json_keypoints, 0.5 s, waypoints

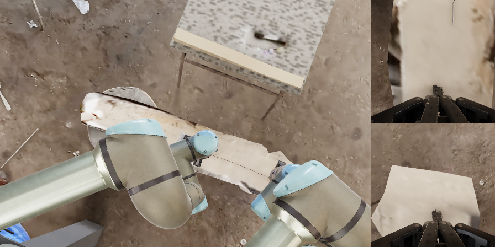R 507 -332 405, -1 0 -100, -100 -3 1, 0. L 502 -49 409, 0 0 -100, 100 4 0, 0. Camera 362 -41 1922, 14 6 -99, 37 -93 0
{"right": {"points": [507.7, -332.5, 524.9, 516.9, -332.1, 404.8, 496.5, -332.7, 405.0]}, "left": {"points": [502.1, -49.4, 528.9, 512.1, -48.4, 408.9, 491.8, -49.2, 408.9]}}

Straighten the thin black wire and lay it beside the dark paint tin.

{"right": {"points": [509.3, -332.6, 529.3, 526.4, -332.6, 409.2, 490.8, -333.5, 409.4]}, "left": {"points": [503.9, -50.8, 533.5, 521.6, -50.0, 413.5, 486.2, -51.3, 413.5]}}
